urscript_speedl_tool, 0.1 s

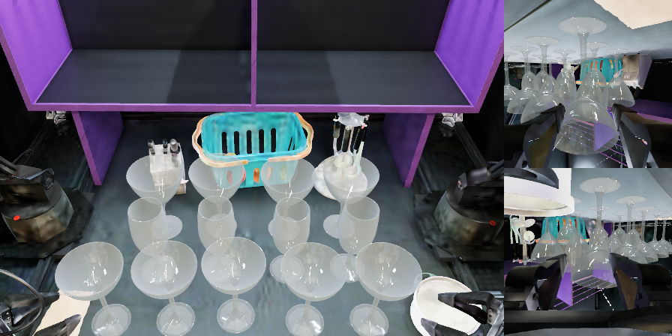R 300 625 365, -70 25 67, -69 1 -72, 52. L -302 630 368, 64 24 73, -75 -2 66, 52. Camera 745, 0 66 75, 100 -1 0

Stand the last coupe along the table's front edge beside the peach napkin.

speedl(in_tool([0.000, 0.000, 0.000, 0.00, 0.00, 0.00]), a=5) # right
rq_move(38) # right
speedl(in_tool([-0.004, -0.002, 0.000, 0.00, 0.00, 0.00]), a=5) # left
rq_move(40) # left
